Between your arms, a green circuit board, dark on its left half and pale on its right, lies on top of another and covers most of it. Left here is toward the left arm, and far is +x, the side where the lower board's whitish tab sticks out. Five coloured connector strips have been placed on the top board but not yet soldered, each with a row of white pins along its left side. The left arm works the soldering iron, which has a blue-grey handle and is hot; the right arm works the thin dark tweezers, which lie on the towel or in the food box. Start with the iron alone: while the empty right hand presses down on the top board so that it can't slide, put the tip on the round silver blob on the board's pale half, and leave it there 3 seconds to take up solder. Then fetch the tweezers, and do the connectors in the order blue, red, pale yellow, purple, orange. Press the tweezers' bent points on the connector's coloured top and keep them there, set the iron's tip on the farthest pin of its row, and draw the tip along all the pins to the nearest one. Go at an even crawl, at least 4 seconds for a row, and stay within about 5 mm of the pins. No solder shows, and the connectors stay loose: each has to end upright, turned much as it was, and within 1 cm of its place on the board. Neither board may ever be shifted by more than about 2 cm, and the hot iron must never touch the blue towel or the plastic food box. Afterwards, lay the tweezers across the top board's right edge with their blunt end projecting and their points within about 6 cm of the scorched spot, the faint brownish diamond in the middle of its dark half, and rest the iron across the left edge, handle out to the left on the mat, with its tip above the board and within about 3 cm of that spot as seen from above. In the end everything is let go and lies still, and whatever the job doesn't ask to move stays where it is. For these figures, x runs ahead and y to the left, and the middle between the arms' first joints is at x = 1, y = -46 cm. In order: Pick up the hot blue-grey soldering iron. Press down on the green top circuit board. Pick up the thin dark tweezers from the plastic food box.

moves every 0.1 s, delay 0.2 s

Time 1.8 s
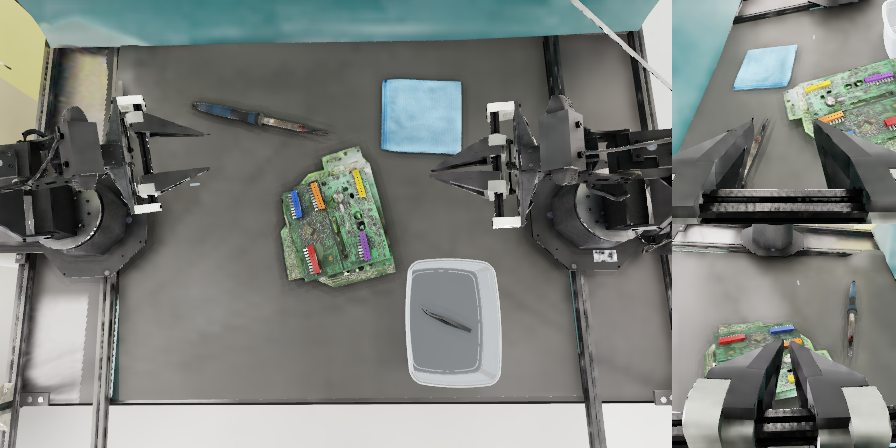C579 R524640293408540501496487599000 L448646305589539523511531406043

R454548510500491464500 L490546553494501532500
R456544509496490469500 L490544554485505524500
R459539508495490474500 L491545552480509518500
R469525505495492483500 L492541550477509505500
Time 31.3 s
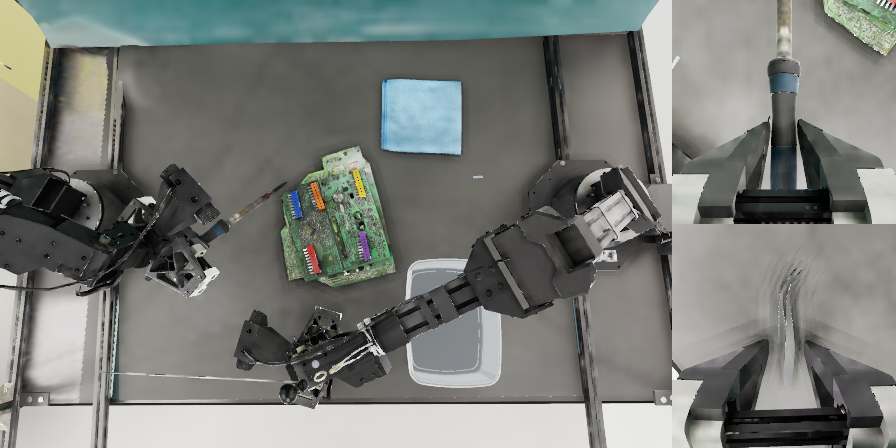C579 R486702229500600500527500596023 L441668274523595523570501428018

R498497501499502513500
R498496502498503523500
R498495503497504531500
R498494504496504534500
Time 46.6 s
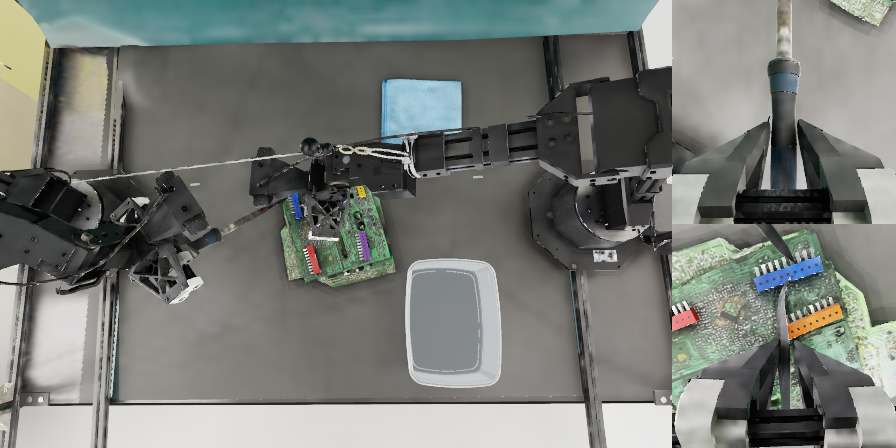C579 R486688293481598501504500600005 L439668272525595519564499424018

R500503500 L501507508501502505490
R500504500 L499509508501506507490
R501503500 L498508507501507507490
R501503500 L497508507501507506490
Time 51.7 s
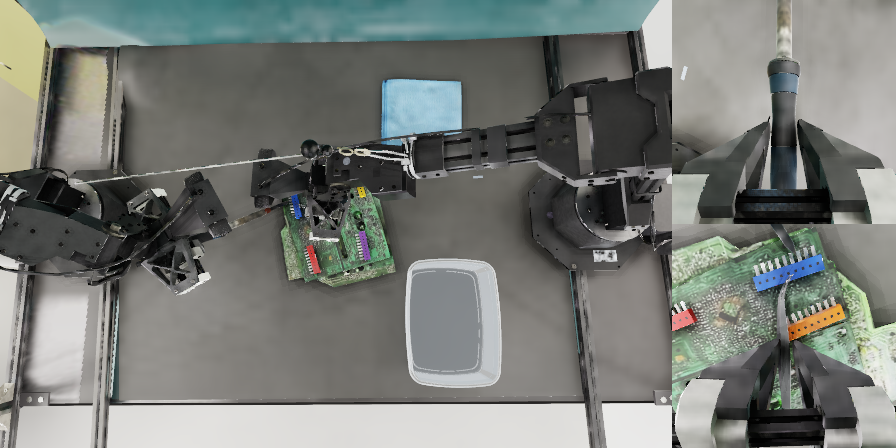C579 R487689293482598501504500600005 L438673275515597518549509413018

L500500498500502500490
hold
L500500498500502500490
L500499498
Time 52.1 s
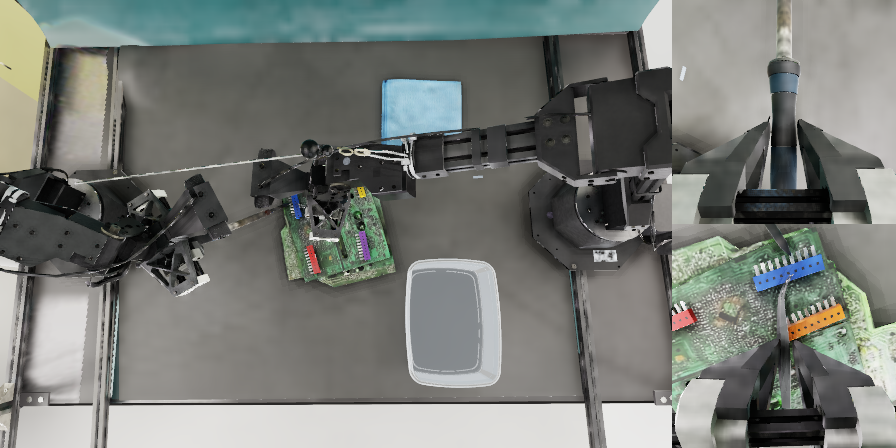C579 R487689293482598501504500600005 L437673274516597518548509413018

L500500498
L500500498500502500490
hold
L500500499
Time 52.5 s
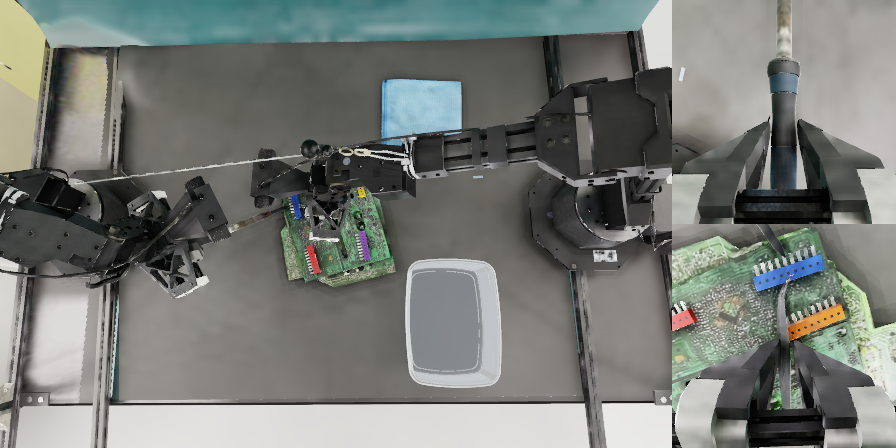C579 R487689293482598501504500600005 L437673274516597518547509412018

R500501500 L500500499500502500490
L500500498
L500499498
L500500498500502500490
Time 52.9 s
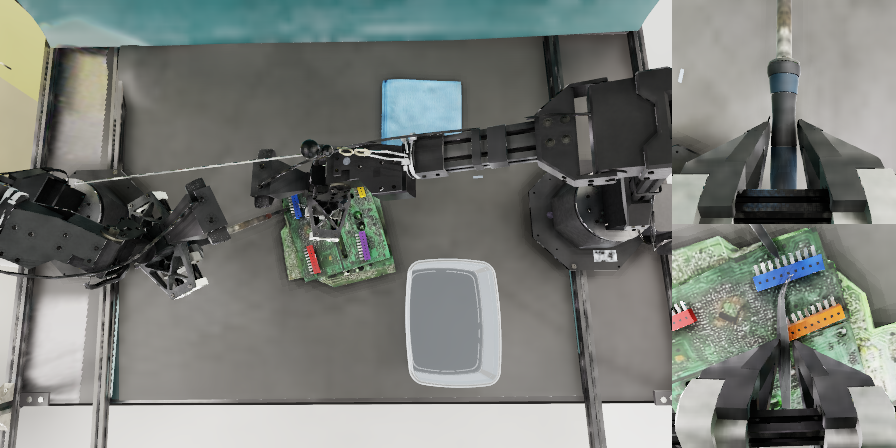C579 R487689293482598501504500600005 L437673273516597518545509411018

hold
L500500499
L499500499500501500490
L499500499500502500490
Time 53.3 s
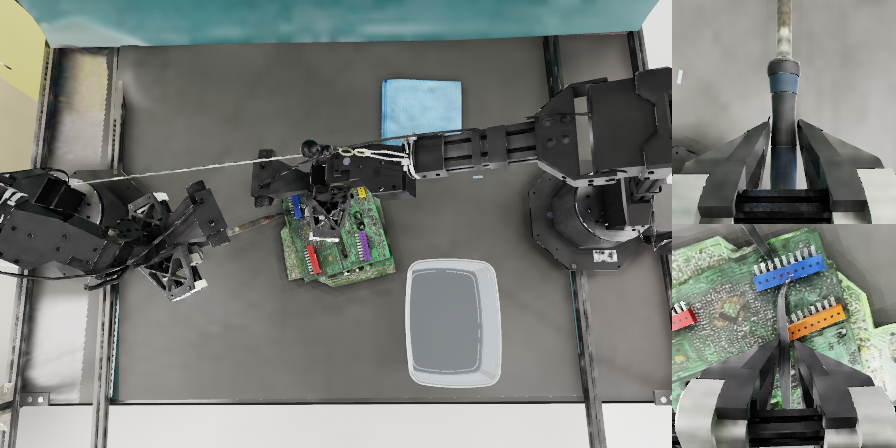C579 R487689293482598501504500600005 L437673273516597518544509411018

L500500499
L499500498
hold
L499500499501502500490
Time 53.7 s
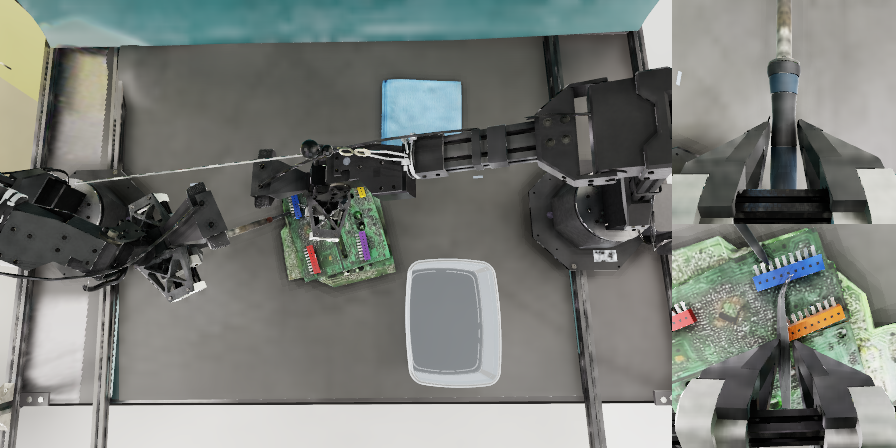C579 R487689293481598501504500600005 L437673272517597517542509410018

L500499499
hold
L500500499500502500490
hold
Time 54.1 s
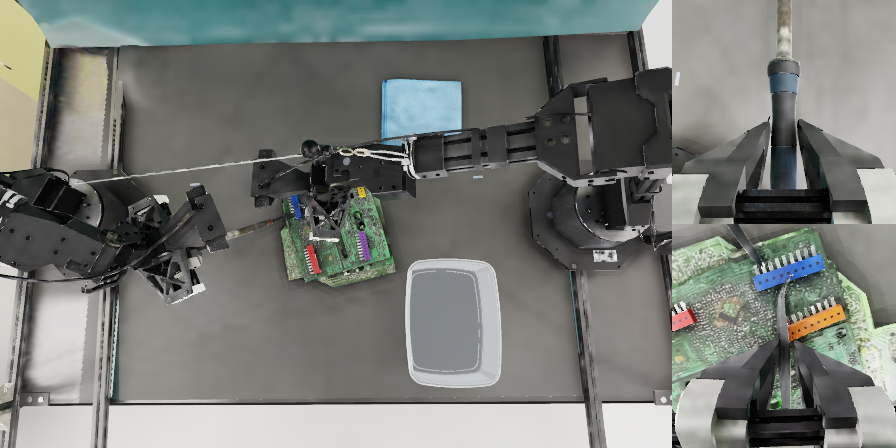C579 R487689293481598501504500600005 L437673272517597517541509409018

hold
L500500499500501500490
hold
L500499498500502500490
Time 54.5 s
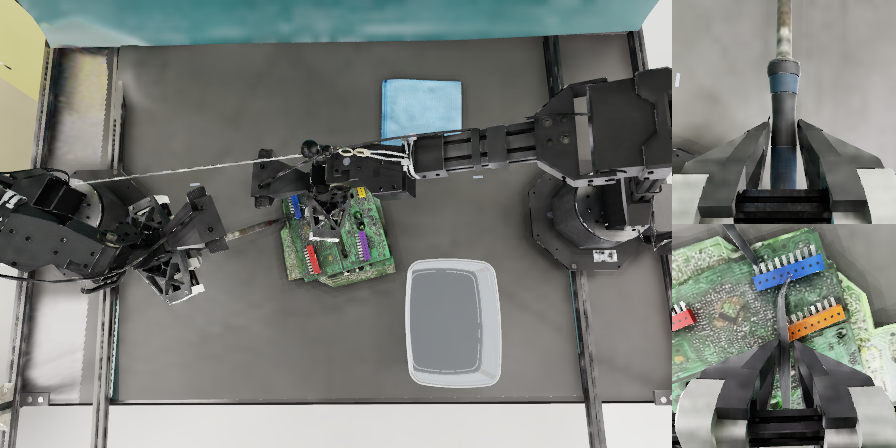C579 R487690293482598501504500600005 L437673272517597517540509409018

hold
hold
hold
hold
hold
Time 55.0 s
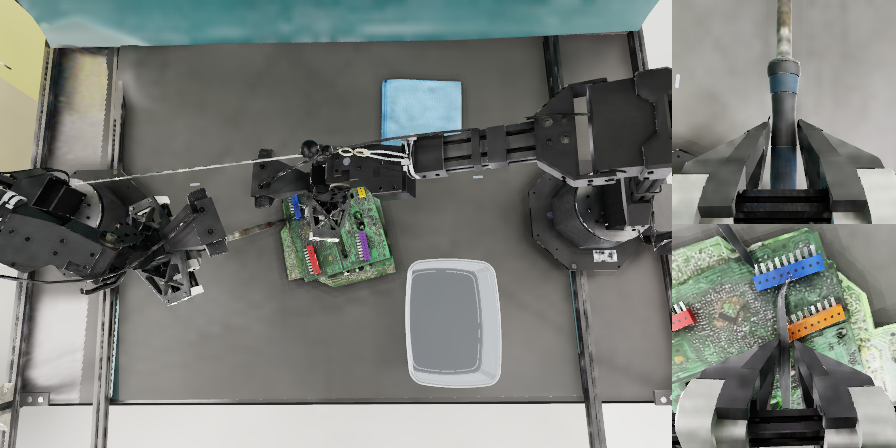C579 R487690293482598501504500600005 L437673271517597517538510408018

hold
L501496500500501498490
R500499500 L501493499499500497490
R498492500500500502495 L502486499497500494490
R496484500500500504495 L502480499496500492490
R498480498500499504495 L500484498496500493490
R499476497500499504495 L498489497498500496490
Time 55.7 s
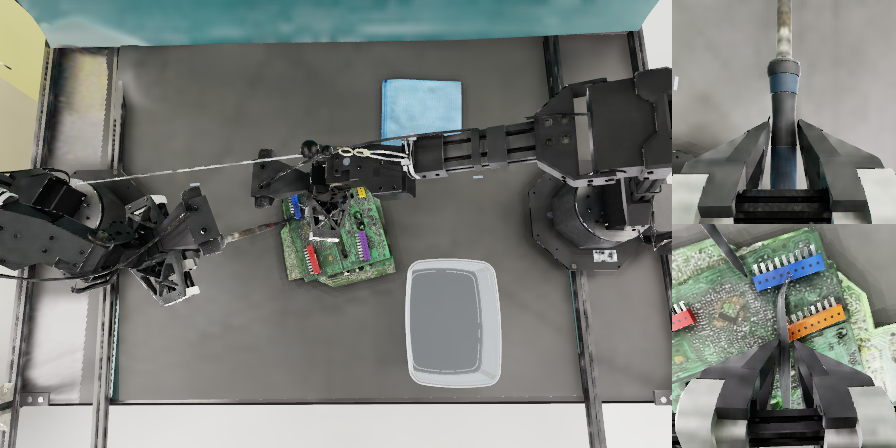C579 R487690293482598501504500600005 L438669271523596514538505408018

R507475485500496500495 L488491487499498497490
R515477472501492496495 L477491478500496498490
R515479455501488491495 L490497469500495497490
R511478443501485489495 L507504466500493497490
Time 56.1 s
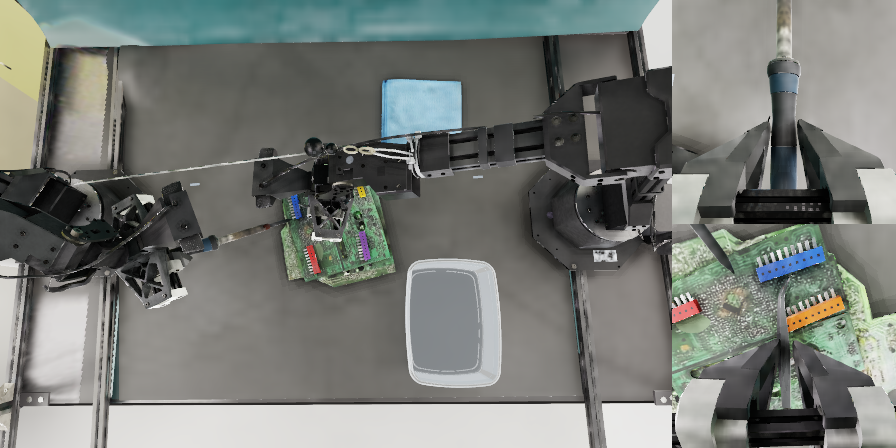C579 R490686290485599500502500600005 L434665267527595513541501409018

R501479447500487491495 L523509476500493497490
R496485457500490492495 L529510485500496497490
R495493475500494496495 L522507494500500499490
R496497488 L513505501501502501490
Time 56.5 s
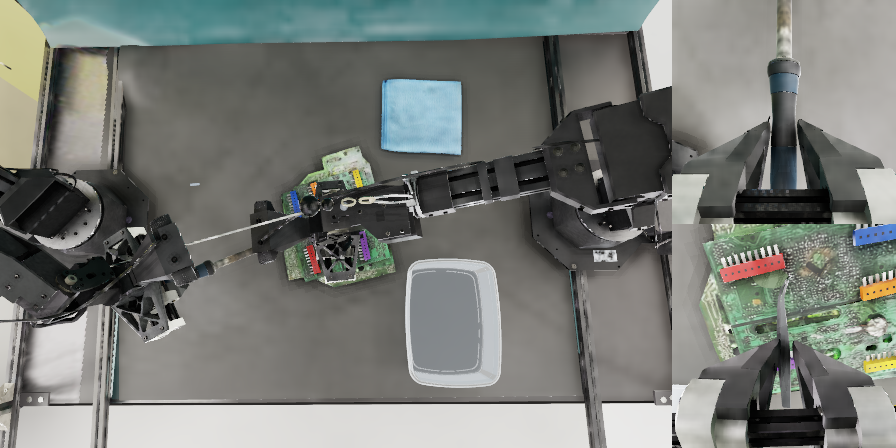C579 R493682273500600500486500599005 L437669257528595515545500411018

R497500495 L507504506502506504490
R498502497 L505505507502509505490
R499502497 L505505508502509505490
R500500497 L504505508501508504490
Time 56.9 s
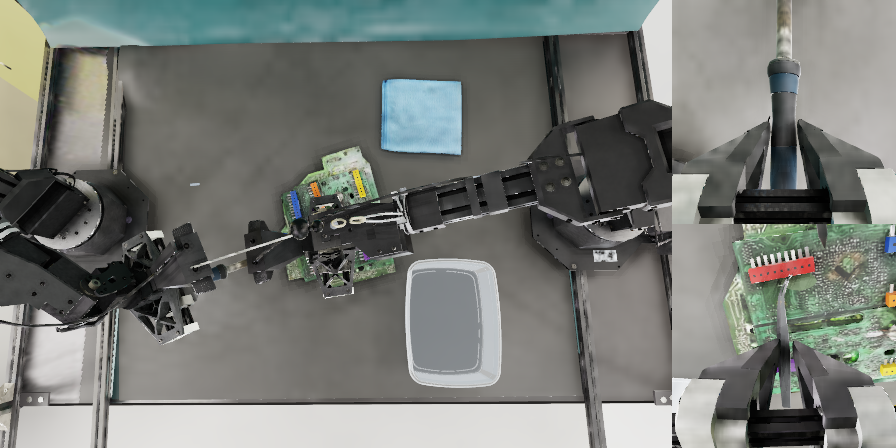C579 R493683271501600500485500599005 L439671258525596515538504408018

R500498497 L504503505501505503490
R500497497 L503502504
R499497497 L502502503
R499497497 L502501503
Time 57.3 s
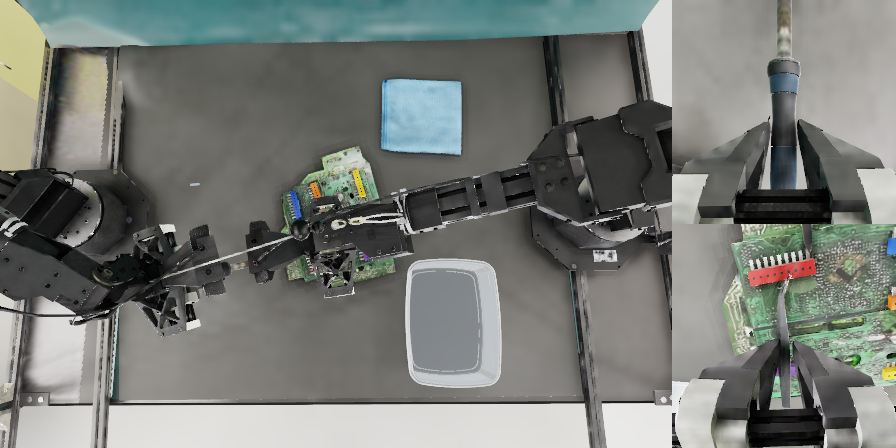C579 R493684271501600500485500599005 L440672260522596514529507405018

R499497497 L502500502
R499497498 L502501502
R500497499 L502501502
R499497500
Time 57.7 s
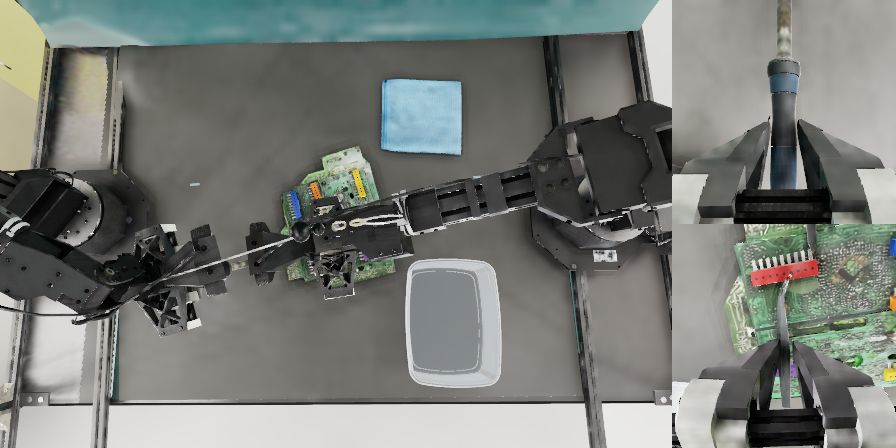C579 R493684270501600500484500599005 L440673260522596514530508405018

R499497500
R499497500
R500498500
R500498500
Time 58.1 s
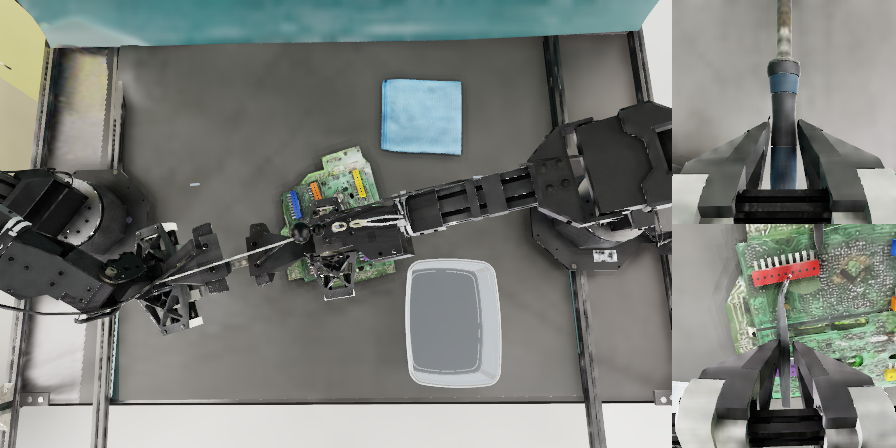C579 R493684270501600500484500599005 L440673261522597515530508405018

R499497500
R499497500
hold
hold
R499498500
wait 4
R501501499
R503502498
R503506498 L500500499500501500490
R505511497 L500500500
R504512499 L500501502500503502490
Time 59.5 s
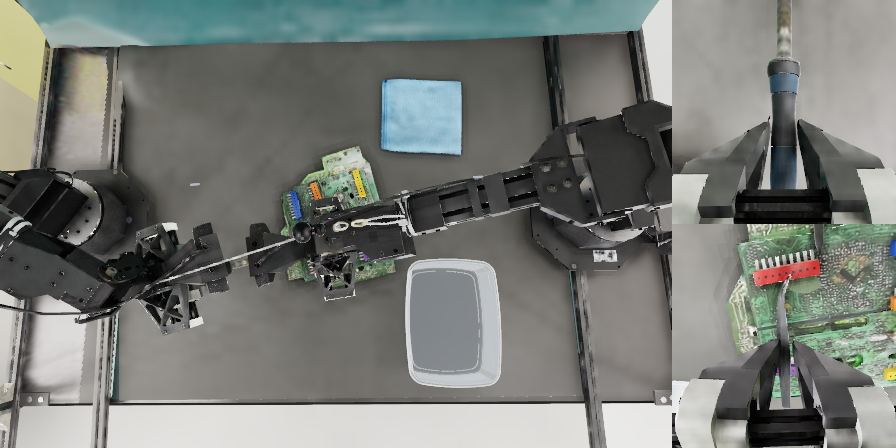C579 R493684270500600500484500599005 L440673261522596515530508405018

R503511500 L500502504501505503490
R503509500 L501502505501504502490
R503508500 L500502504
R503507500 L500501502500501501490
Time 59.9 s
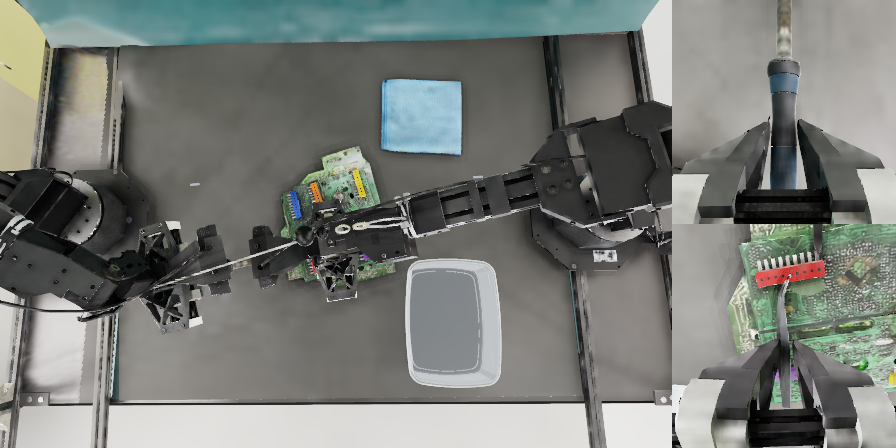C579 R494686270499600500484500599005 L441673261521597514525509404018

R502507500 L499501501500501501490
R503506500 L499502501500502501490
R503507500
R502506501 L499501500500501501490
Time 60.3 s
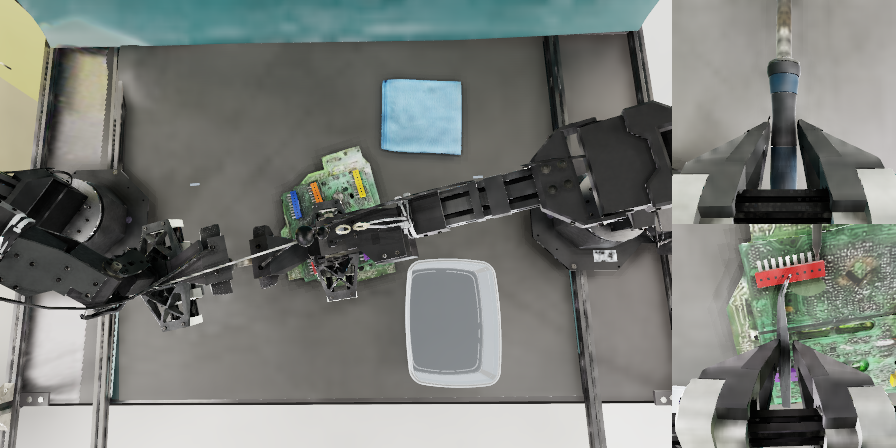C579 R494686270499600500484500599005 L441673262520597514522509403018

R502505500 L499501501501502501490
R502505500 L499501500
R501504500
R500503500 L499500500500502500490
